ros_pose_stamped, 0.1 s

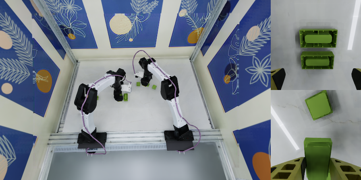R 423 -97 61, -3 5 -100, 90 -44 -5, 31. L 322 111 70, -1 -11 -99, -100 0 1, 92. Camera -167 -5 965, 51 0 -86, -2 -100 -1
right_pose: {position: {x: 0.4227, y: -0.0965, z: 0.0612}, orientation: {x: -0.848, y: -0.529, z: 0.000, w: 0.027}}
right_gripper: {position: 0.0307}
left_pose: {position: {x: 0.3216, y: 0.1114, z: 0.0699}, orientation: {x: 0.707, y: -0.705, z: 0.034, w: 0.041}}
left_gripper: {position: 0.0925}

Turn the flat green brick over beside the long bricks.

right_pose: {position: {x: 0.4001, y: -0.0881, z: 0.0847}, orientation: {x: -0.872, y: -0.470, z: 0.010, w: 0.137}}
right_gripper: {position: 0.0000}
left_pose: {position: {x: 0.3168, y: 0.1042, z: 0.0896}, orientation: {x: 0.694, y: -0.705, z: 0.102, w: 0.108}}
left_gripper: {position: 0.0926}
